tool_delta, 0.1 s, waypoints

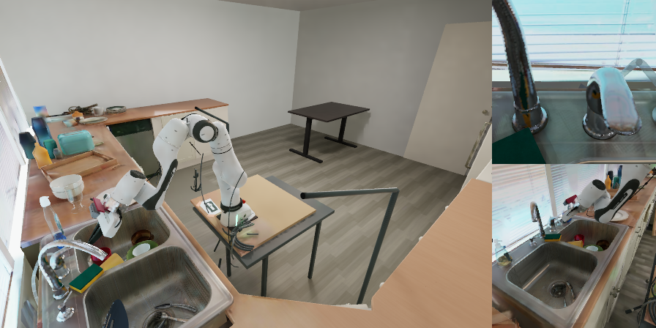R -639 713 733, -56 71 -44, -62 -1 78, 0. Camera 814, 0 44 90, 100 0 0

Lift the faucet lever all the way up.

R538500514501501499500
